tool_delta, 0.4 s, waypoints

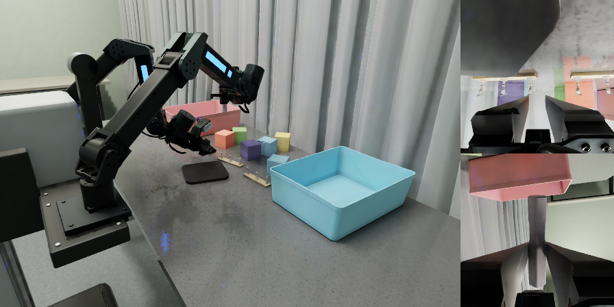R -23 238 1108, -44 25 87, -90 -10 -42, 20. L -73 425 1047, 69 51 52, -60 0 80, 22. Camera 470, 0 39 92, 100 1 0

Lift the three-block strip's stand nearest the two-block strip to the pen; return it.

R497502499499500499480 L502487519500502501501
